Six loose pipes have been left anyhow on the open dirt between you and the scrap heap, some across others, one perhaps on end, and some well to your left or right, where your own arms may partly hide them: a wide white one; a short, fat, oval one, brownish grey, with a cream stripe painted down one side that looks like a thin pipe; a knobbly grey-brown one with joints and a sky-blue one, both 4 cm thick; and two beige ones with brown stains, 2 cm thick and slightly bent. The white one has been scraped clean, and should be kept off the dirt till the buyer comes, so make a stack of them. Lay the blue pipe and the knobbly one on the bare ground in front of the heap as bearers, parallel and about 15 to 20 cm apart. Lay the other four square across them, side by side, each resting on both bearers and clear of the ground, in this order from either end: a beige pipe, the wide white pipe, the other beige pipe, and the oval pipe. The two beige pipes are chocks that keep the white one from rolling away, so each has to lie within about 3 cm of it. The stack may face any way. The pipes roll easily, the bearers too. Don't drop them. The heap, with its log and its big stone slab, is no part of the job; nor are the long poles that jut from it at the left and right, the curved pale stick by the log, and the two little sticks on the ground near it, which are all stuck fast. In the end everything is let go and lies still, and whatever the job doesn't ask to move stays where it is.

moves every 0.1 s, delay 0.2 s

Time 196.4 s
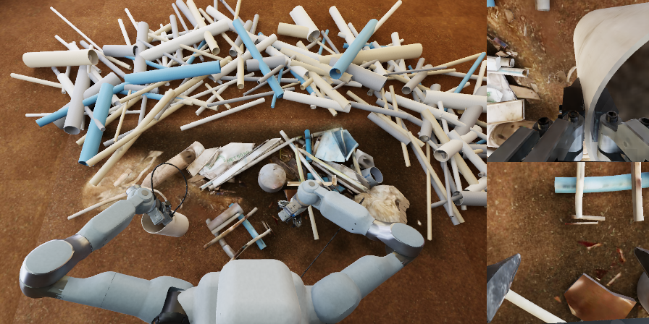C566 R553818315478596484439500579100e637721274 L417803317519597513423523440005e377673246

L525465487512500486496
L524470483511500487496
L526474481511500486496
L529485479510500486496
L530494479509499487496
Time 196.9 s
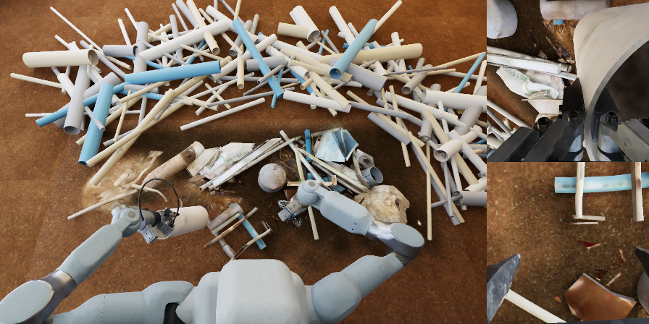C566 R553818315478596484439500579100e637721274 L432788311544583533433555450005e379666225

L522499484505499491496
L523500484505500492496
L527502484508500491496
L531503480506500490496
L526514483506500489496
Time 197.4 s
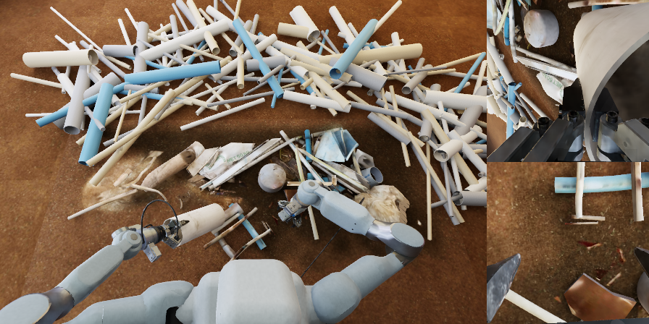C566 R553818315478596484439500579100e637721274 L443787303556570544443571458005e380664219

L521523487507500489496
L517528486506499490496
L516529488506499490496
L516530489506500490496
L515532489506500490496
